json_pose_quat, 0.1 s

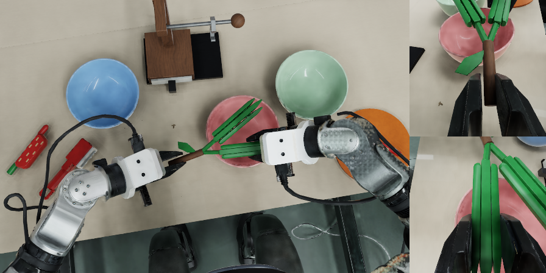R 251 -71 96, 12 74 -66, 99 0 17, 23. L 246 59 97, 23 -86 -45, -97 -22 -7, 11. Camera 146 27 816, 19 -2 -98, -12 -99 0
{"right": {"position": [0.251, -0.071, 0.096], "rotation": [0.229, -0.620, -0.669, -0.340], "gripper": 0.023}, "left": {"position": [0.246, 0.059, 0.097], "rotation": [0.302, 0.655, -0.546, 0.427], "gripper": 0.011}}

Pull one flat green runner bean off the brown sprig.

{"right": {"position": [0.256, -0.090, 0.092], "rotation": [0.214, -0.639, -0.661, -0.330], "gripper": 0.017}, "left": {"position": [0.251, 0.073, 0.091], "rotation": [0.287, 0.670, -0.540, 0.422], "gripper": 0.004}}
